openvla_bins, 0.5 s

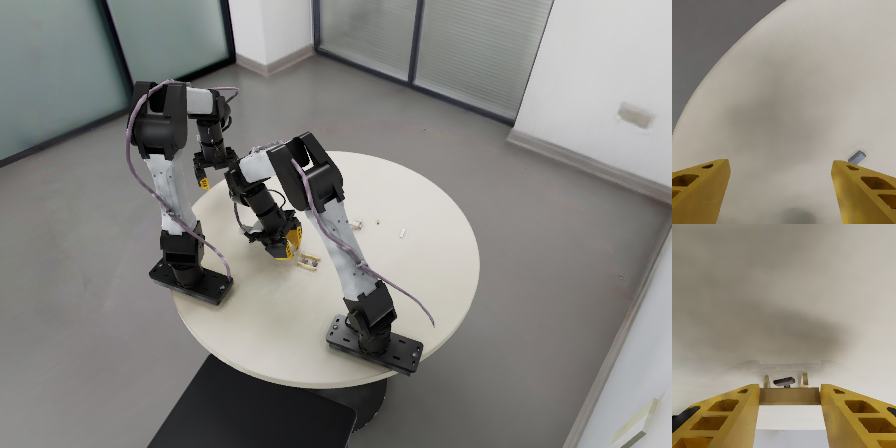R -112 64 1149, 40 75 53, 37 -66 65, 39. L -317 -117 1260, 0 73 68, 92 -27 29, 68. Camera 877, 0 -71 -70

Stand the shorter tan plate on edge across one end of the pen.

131 132 130 126 131 124 92 128 129 128 127 128 128 185
